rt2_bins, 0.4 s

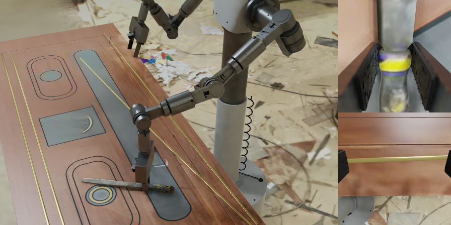R 407 -436 121, 30 -1 -95, 0 -100 1, 94. L 676 506 18, 0 1 -100, -51 -86 -1, 29. Base. Camera 1124 1844 1370, -31 -76 -57, -92 38 0

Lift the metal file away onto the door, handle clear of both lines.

0 128 128 128 128 128 128 1 129 127 126 127 127 128 255 128 128 128
